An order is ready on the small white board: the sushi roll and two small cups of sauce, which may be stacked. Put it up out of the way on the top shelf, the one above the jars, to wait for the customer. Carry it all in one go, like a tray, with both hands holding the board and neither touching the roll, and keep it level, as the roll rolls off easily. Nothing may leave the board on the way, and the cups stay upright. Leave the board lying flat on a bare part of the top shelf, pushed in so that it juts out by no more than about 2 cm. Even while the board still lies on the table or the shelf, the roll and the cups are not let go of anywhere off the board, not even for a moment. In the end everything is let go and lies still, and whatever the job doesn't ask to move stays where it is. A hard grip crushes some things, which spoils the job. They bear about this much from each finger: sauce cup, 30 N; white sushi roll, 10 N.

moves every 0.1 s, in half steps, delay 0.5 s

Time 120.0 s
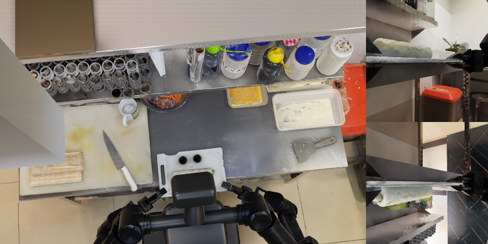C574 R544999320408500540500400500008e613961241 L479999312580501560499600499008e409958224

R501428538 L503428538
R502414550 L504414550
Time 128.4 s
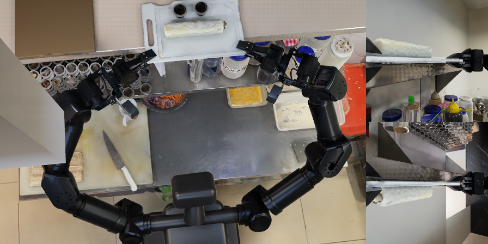C574 R541819399408500540500400500008e615878325 L477819392580500560499600500008e404867297

R494506500 L506504497
R496504500 L506504499
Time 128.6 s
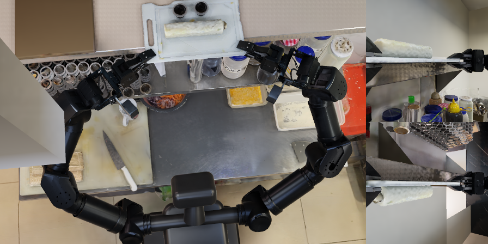C574 R541818399409499541500400499017e615879325 L475818392580499560500600500016e403867297

L504502498
hold
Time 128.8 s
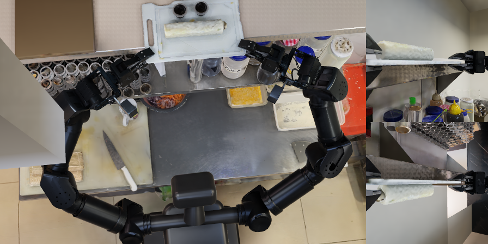C574 R542818399409499541501400500018e615879324 L475818392580500560500600501017e403867297

hold
hold
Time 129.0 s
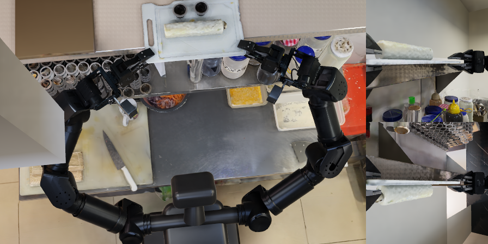C574 R541819399409500541500400500018e615879324 L476819392580500560500600500017e403867297

R500500494 L501500492
R501500486 L501500486
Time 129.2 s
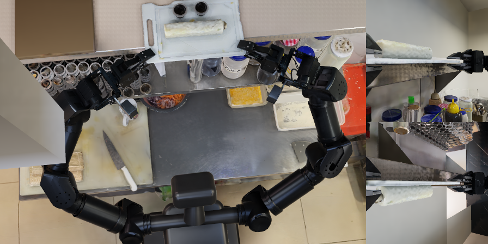C574 R541819399409500541500400500018e615879324 L476819392581500559500600500017e403867297

R506498470 L501498470
R507498458 L501498458
R506496450 L504496452
R504496450 L506498452
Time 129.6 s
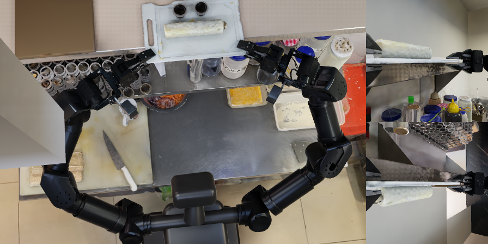C574 R541819399409500540500400501018e615879324 L476819391581500559499600500017e403867297

R499496462 L507498464
R496496474 L508500477
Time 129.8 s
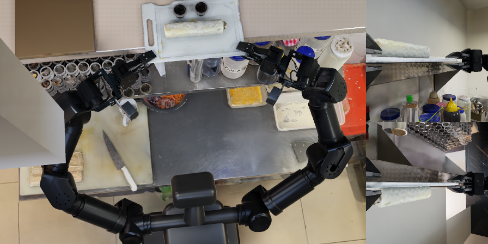C574 R541820396409501541499400501018e617879323 L477819389581501559499600500017e402867295

R493498485502500500482 L509500491500498498483
R493498493502500502482 L508500499500498498483
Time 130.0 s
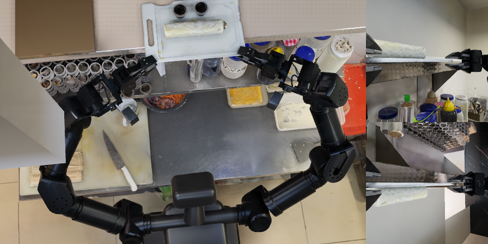C574 R541819392409501541500400501018e620880320 L478819384581501559499600500017e400868292

R494498501500500502491 L504500504500500500491
R496500504 L503502506
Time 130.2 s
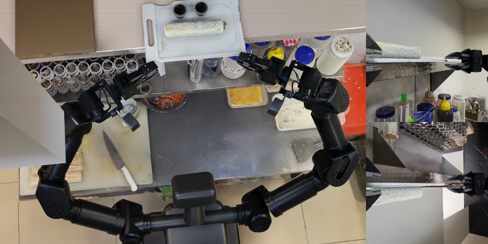C574 R541819388409501541500400501018e622881318 L479819380581500559499600500017e399868289

R497500510 L499502512
R497500516 L499502516
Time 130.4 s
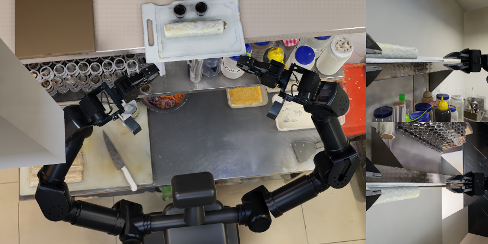C574 R540819386409501540500400500010e622881317 L480819379581500559500600500010e398868288

R498500522 L496502522
R498502526 L496502526
